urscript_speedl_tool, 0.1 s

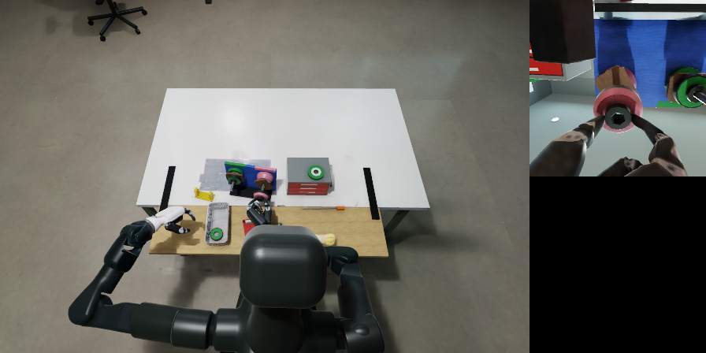R -34 1129 598, 18 0 98, -98 1 18, 29, tips 8 90 174, 9 139 188, -5 90 119, -23 94 124, -42 95 121. L -293 1082 470, 47 87 -16, 29 2 96, 38, tips -14 107 165, -14 169 173, 1 110 113, 22 112 112, 38 116 113. Camera 1257, -1 85 53, 100 1 0

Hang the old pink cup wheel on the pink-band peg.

speedl(in_tool([0.019, 0.001, 0.015, 0.00, 0.00, 0.00]), a=5) # right
rq_move(255) # right
set_thumb([0.000, 0.000, 0.000]) # right
set_index([0.000, 0.000, 0.000]) # right
set_middle([0.000, 0.000, 0.000]) # right
set_ring([0.000, 0.000, 0.000]) # right
set_little([0.000, 0.000, 0.000]) # right
speedl(in_tool([0.000, 0.000, 0.000, 0.00, 0.00, 0.00]), a=5) # left
rq_move(139) # left
set_thumb([0.000, 0.000, 0.000]) # left
set_index([0.000, 0.000, 0.000]) # left
set_middle([0.000, 0.000, 0.000]) # left
set_ring([0.000, 0.000, 0.000]) # left
set_little([0.000, 0.000, 0.000]) # left
